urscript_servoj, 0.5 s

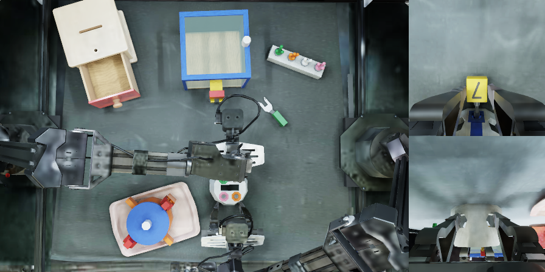R joints 38 41 -8 -38 91 140, -141 -72 27, 77 3 -64, -2 100 2, 50. L joints -3 44 -28 10 75 -99, -3 -69 31, 17 0 -99, 5 -100 1, 25. Camera 0 -2 870, 5 0 -100, 1 -100 0
servoj([0.6584, 0.7158, -0.1443, -0.6709, 1.5956, 2.4376]) # right
rq_move(49) # right
servoj([-0.0558, 0.7691, -0.4935, 0.1780, 1.3103, -1.7361]) # left
rq_move(150) # left

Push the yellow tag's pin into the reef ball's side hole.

servoj([0.6559, 0.7128, -0.1425, -0.6716, 1.5962, 2.4398]) # right
rq_move(47) # right
servoj([-0.0951, 0.7804, -0.5114, 0.1768, 1.3247, -1.7754]) # left
rq_move(255) # left
